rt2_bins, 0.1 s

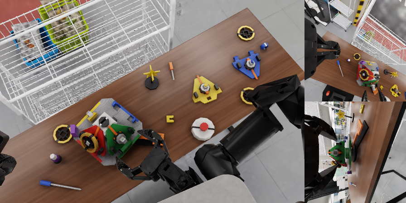R 394 9 141, 85 32 -42, -34 94 1, 97. L 484 302 239, 36 -22 -91, -84 -50 -21, 0. Camera 152 51 1089, 31 -18 -93, -51 -86 0

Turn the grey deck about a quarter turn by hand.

0 127 119 134 134 131 121 0 128 128 128 128 128 128 255
